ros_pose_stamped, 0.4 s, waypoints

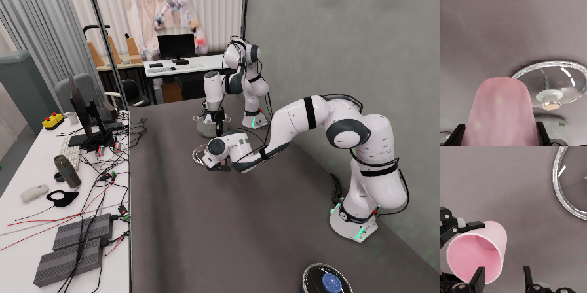R 453 -29 286, -9 17 -98, -42 -90 -12, 42. L 466 21 204, -30 -64 -71, 91 -42 -1, 71. Camera 778 856 950, -27 -75 -61, -94 34 0
right_pose: {position: {x: 0.4527, y: -0.0287, z: 0.2862}, orientation: {x: -0.972, y: 0.213, z: 0.060, w: 0.073}}
right_gripper: {position: 0.0419}
left_pose: {position: {x: 0.4658, y: 0.0207, z: 0.2042}, orientation: {x: 0.779, y: 0.498, z: -0.323, w: 0.203}}
left_gripper: {position: 0.0711}

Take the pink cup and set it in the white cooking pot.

right_pose: {position: {x: 0.4486, y: -0.0119, z: 0.2269}, orientation: {x: -0.972, y: 0.210, z: 0.074, w: 0.070}}
right_gripper: {position: 0.0414}
left_pose: {position: {x: 0.4661, y: 0.0212, z: 0.2040}, orientation: {x: 0.780, y: 0.497, z: -0.322, w: 0.203}}
left_gripper: {position: 0.0311}
